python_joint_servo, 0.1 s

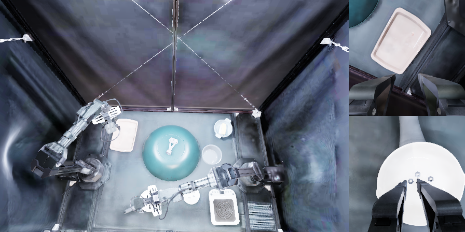R joints 15 42 -23 0 49 0, -165 115 17, -10 34 -93, 96 27 0, 13. L joints 63 -17 22 0 84 123, 244 350 207, 2 0 -100, -48 88 -1, 36. Camera -213 4 1236, 44 -1 -90, 2 -100 2
right.servo_j([0.263, 0.730, -0.395, -0.004, 0.848, 0.000])
right.gripper.move(0.013)
left.servo_j([1.095, -0.305, 0.385, 0.008, 1.460, 2.151])
left.gripper.move(0.036)

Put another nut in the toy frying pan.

right.servo_j([0.265, 0.703, -0.381, -0.004, 0.849, 0.001])
right.gripper.move(0.022)
